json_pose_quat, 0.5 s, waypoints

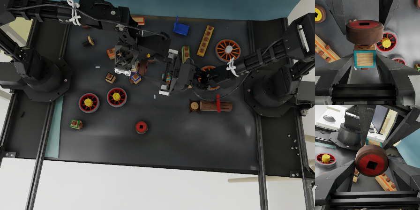R -5 36 201, 16 99 1, 91 -15 38, 51. L 5 87 213, 0 0 -100, -98 18 0, 31. Camera -307 -14 811, 27 1 -96, 7 -100 1
{"right": {"position": [-0.005, 0.036, 0.201], "rotation": [0.347, -0.439, -0.550, -0.621], "gripper": 0.051}, "left": {"position": [0.005, 0.087, 0.213], "rotation": [0.001, 0.641, -0.767, -0.003], "gripper": 0.031}}

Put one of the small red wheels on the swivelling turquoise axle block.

{"right": {"position": [-0.004, 0.040, 0.200], "rotation": [0.347, -0.439, -0.550, -0.620], "gripper": 0.009}, "left": {"rotation": [0.000, 0.641, -0.767, -0.003], "gripper": 0.000}}
